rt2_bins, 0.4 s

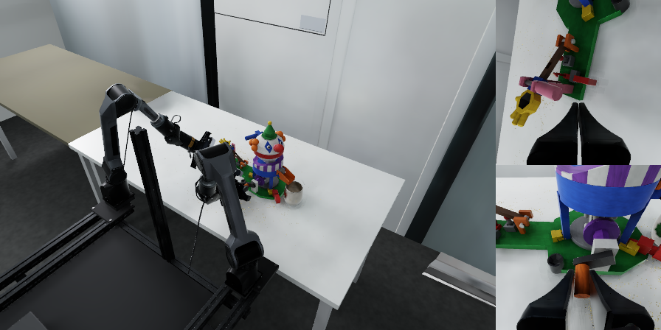R 317 -56 40, 87 -9 -49, -10 -99 0, 15. L 366 143 74, 61 -35 -71, -78 -13 -61, 0. Camera -458 -636 948, 63 45 -63, 59 -81 1

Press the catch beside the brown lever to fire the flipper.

0 128 129 138 128 128 128 255 128 128 128 128 128 128 255
